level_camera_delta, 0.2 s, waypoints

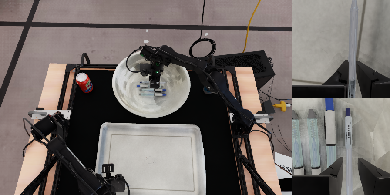R 32 988 573, -21 98 -2, 3 3 100, 18. L -146 999 30, 23 97 5, 5 4 -100, 8. Camera 1024, 0 90 43, 100 0 0

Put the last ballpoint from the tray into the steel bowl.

R500500500500500500499 L502492498498500499492
